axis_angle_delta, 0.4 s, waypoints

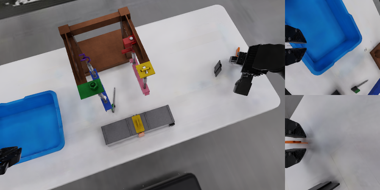R 524 -526 23, 41 -30 -86, 58 82 -1, 23. L 405 373 164, 38 -27 -88, -57 -82 0, 9. Camera 227 17 817, 33 -11 -94, -32 -95 0

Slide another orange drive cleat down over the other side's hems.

right position: 0.1 -0.1 -0.3; rotation: -0.24 0.94 -0.24 0.1; gripper: 0.0
left position: 0.0 0.0 0.0; gripper: 0.9
